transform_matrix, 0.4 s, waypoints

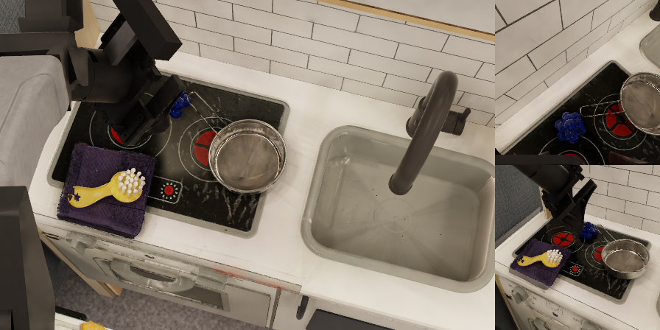R 416 58 129, 47 -45 -76, -67 -74 2, 69. Camera 84 -164 916, 34 10 -93, 27 -96 0
matrix: 0.574 -0.668 0.474 0.416 -0.498 -0.744 -0.446 0.058 0.650 0.020 -0.759 0.129; gripper: 0.069

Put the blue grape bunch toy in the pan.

matrix: 0.579 -0.643 0.502 0.427 -0.470 -0.766 -0.438 0.063 0.666 0.018 -0.746 0.128
